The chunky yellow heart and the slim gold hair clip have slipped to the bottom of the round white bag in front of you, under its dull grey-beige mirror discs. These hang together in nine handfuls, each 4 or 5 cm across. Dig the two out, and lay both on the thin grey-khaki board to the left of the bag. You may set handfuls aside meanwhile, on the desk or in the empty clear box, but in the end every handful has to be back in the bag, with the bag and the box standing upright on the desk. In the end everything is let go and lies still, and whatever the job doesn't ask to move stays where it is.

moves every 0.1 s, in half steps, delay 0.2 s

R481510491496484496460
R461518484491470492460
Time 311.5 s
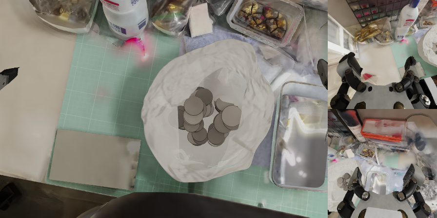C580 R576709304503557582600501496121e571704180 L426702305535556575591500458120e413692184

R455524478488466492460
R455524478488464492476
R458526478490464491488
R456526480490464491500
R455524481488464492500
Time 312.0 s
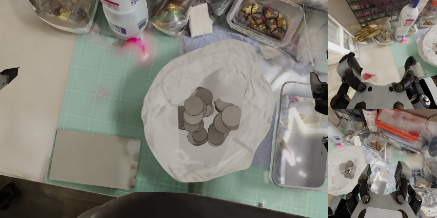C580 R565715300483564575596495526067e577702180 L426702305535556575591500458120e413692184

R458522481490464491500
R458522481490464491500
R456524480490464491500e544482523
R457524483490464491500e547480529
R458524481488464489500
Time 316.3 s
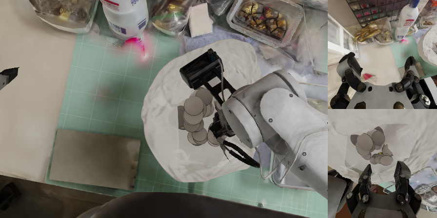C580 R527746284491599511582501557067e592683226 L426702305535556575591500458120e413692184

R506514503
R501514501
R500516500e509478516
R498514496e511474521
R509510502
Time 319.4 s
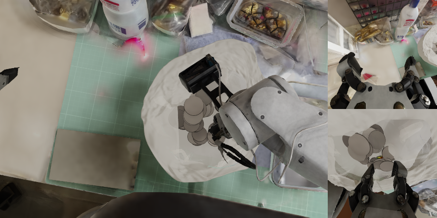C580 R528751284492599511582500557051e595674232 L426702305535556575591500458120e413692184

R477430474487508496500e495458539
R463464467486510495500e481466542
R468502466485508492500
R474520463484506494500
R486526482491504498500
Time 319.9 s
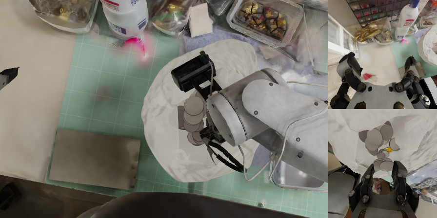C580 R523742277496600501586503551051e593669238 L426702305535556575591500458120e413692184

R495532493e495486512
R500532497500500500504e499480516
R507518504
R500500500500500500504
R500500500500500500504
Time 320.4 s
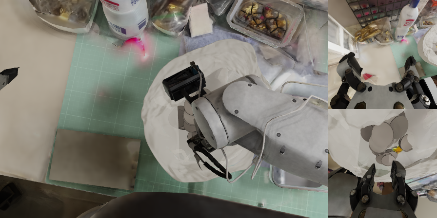C580 R521748275497600498587504549041e590668241 L426702305535556575591500458120e413692184

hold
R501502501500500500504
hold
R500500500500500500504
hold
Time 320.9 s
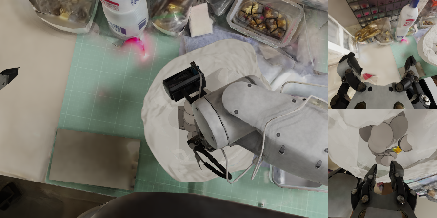C580 R521747275497600498587504549033e590668241 L426702305535556575591500458120e413692184

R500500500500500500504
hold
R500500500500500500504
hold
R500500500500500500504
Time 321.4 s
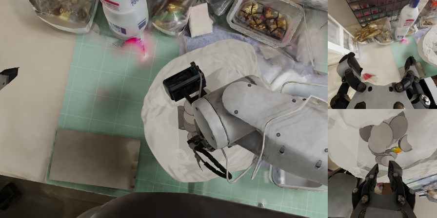C580 R521747275497600498587504549025e590668241 L426702305535556575591500458120e413692184

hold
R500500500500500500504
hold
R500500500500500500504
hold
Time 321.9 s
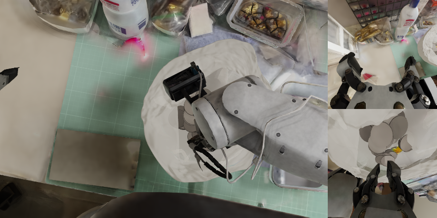C580 R521747275497600498587504549017e590668241 L426702305535556575591500458120e413692184

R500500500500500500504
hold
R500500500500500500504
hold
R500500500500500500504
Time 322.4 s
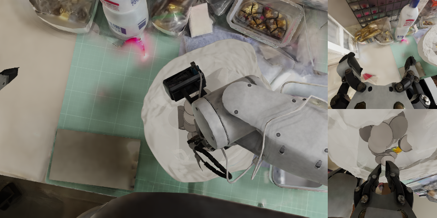C580 R521747275497600498587504549009e590668241 L426702305535556575591500458120e413692184

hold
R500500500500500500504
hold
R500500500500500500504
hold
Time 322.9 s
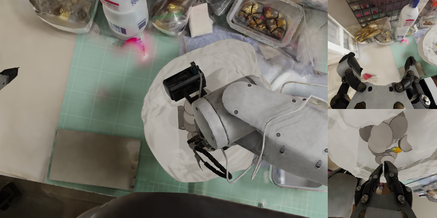C580 R521747275497600498587504549001e590668241 L426702305535556575591500458120e413692184

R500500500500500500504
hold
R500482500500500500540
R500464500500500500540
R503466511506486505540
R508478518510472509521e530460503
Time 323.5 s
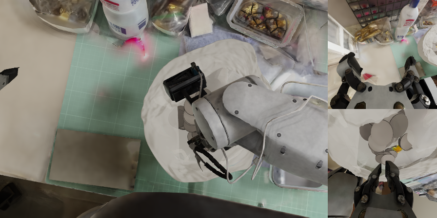C580 R521744275496600498586504551036e592666241 L426702305535556575591500458120e413692184

R512484516511470512509e534456498
R517482518512468511500
R517484518512468511500
R515486516512470511500
R514486515510470509500
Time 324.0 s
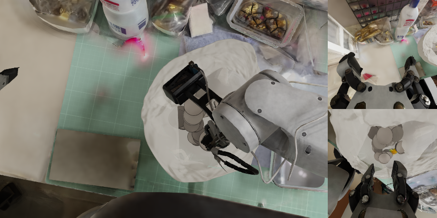C580 R523740279486599504569507572050e598660239 L426702305535556575591500458120e413692184

R514486515510468509500
R512484516511468512500
R515484516511470512500
R515484516512470511500
R512484516512470511500
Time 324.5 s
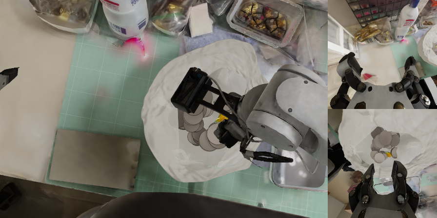C580 R526737282474596507545505589050e605656235 L426702305535556575591500458120e413692184

R512486516511470512500
R514486518509470511500
R513492512506484505500
R507496507
hold
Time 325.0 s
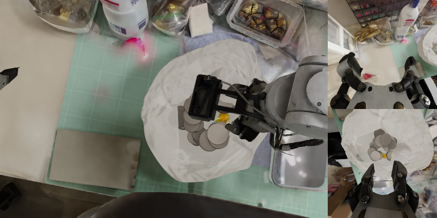C580 R528733286463593507521500598050e608654232 L426702305535556575591500458120e413692184

hold
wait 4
R494516516491496486500
R490532532483492474500
R484546539481492470500
R491552535482494473500
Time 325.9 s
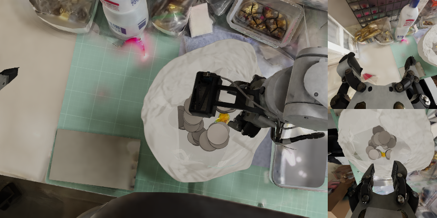C580 R527738289474597499518506598050e602654238 L426702305535556575591500458120e413692184

R493538520489496482500
R498534509495498493500
R501538499
R503540497
R500528497
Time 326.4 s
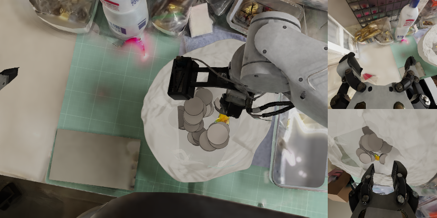C580 R527747293484598492516511598050e589657247 L426702305535556575591500458120e413692184

R498524496
R499522499
R500520497
R500518497
R499514499
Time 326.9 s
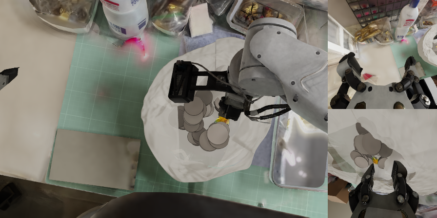C580 R527751293484598492516511598050e588659247 L426702305535556575591500458120e413692184

R499516499
R499516499
R500512497
R503510494
R504508496
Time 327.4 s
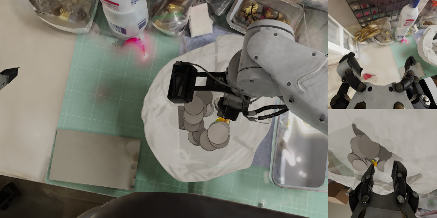C580 R526754293484598492516511598050e587660247 L426702305535556575591500458120e413692184

R504508496
R503508494
R504508496
R503506497
R504504498
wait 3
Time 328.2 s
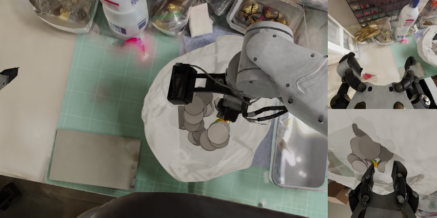C580 R526755293484598491516511598050e587661247 L426702305535556575591500458120e413692184

hold
R501500501501502499494
R501500501501502499494
R499498499500500500489
R496498499499498501489
R494496500500498503489
R495496503501500501489
R496496502501500501489
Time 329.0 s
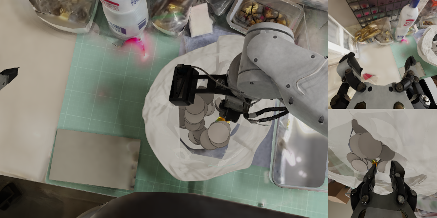C580 R527755292485598491516511598033e587661247 L426702305535556575591500458120e413692184

R496496502500500500489
R497498503500500500494
R497498503500500500494
R500498503500500500494
R499498501500500500504
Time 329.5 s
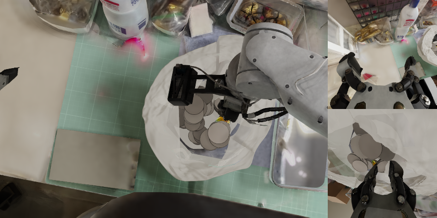C580 R527755292485598491516511598031e587661247 L426702305535556575591500458120e413692184

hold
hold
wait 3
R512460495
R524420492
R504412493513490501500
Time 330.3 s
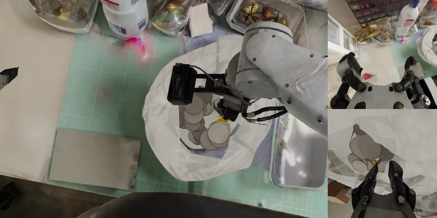C580 R527753291485598490516512598029e588659247 L426702305535556575591500458120e413692184

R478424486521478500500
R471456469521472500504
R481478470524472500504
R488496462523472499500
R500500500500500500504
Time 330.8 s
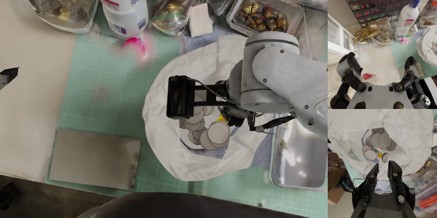C580 R525737288486599505500495600023e596653244 L426702305535556575591500458120e413692184

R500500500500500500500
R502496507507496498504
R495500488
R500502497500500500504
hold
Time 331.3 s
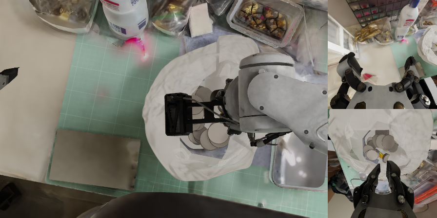C580 R524737287486599508495491599015e598653243 L426702305535556575591500458120e413692184

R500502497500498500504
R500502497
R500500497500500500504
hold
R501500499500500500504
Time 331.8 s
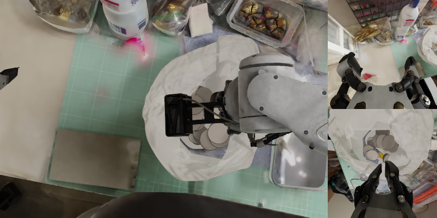C580 R524737287486599508495491599007e598653243 L426702305535556575591500458120e413692184

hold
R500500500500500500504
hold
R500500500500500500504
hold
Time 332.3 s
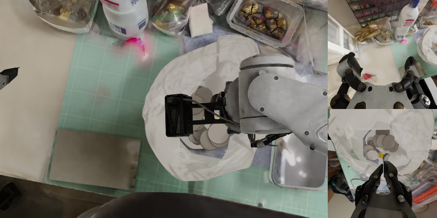C580 R525737287486599508495491599000e598653242 L426702305535556575591500458120e413692184

R519508509495490509540
R538518521491482516540
R556522531489486515540
R545518524491488513530
R535514521493492510518
R522508512496498504508
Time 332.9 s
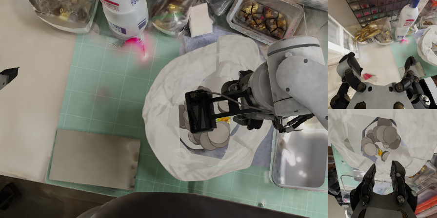C580 R532740290475597499481496598052e601653240 L426702305535556575591500458120e413692184

R516506509497496506500
R513506509496494507500e499482507
R519508512496496504500e498476511
R521504513499496501500
R516504509499496504500
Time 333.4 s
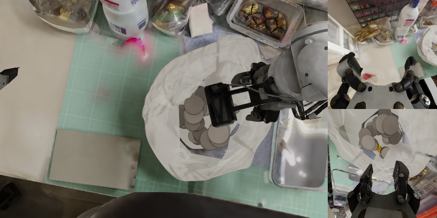C580 R536742292470595494476499597059e602652240 L426702305535556575591500458120e413692184

R515506508497496503500
R515506508496498504500e494478513
R507504507e491468516
R512500508
R506498505
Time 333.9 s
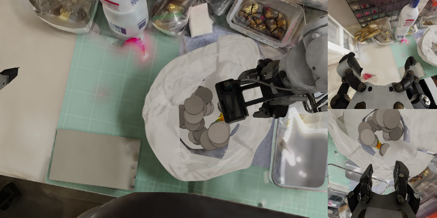C580 R539743293466594490473500596059e601649241 L426702305535556575591500458120e413692184

R499498504
R500500503
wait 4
R492502500494508495488
R484506499488518486488
R479508500486522485492
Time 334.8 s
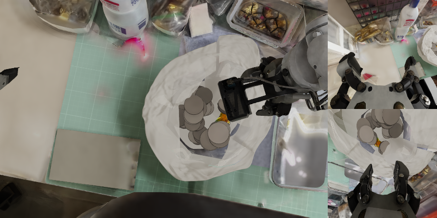C580 R539744294468594490476502597056e599647244 L426702305535556575591500458120e413692184

R480510498486522485500
R481510497485522484500e451478534
R482508500485522484500e448480534
R486506504486520482500
R485508502485522484500
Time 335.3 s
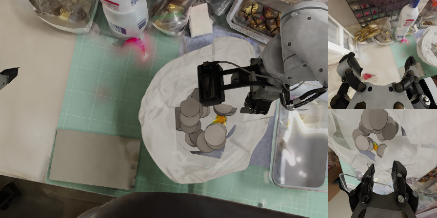C580 R534745294477596483499517598048e589645250 L426702305535556575591500458120e413692184

R484520497486522485500
R485530492486522485500
R491524489490512491500
R494520492
R498522493
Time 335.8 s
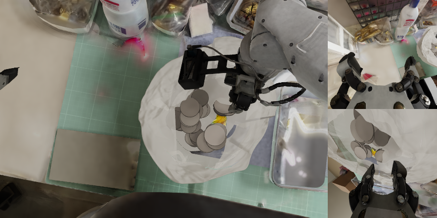C580 R530749293485596476519527594048e579646255 L426702305535556575591500458120e413692184

R497522489
R497516492
R497514495
R497516495
R498518490
